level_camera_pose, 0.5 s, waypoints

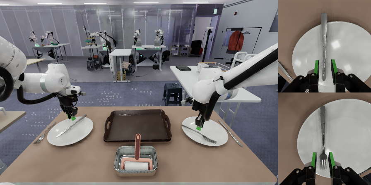R 344 499 577, 0 100 0, 70 0 71, 30. L -434 498 669, 0 100 0, 88 0 -48, 30. Camera 573, 0 44 90, 100 1 0
R586625394500600500570500571030 L392624417500600500588500452030

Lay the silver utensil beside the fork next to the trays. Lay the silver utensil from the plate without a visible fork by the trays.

R586636395500600499568501573031 L392637418500600500587500451026
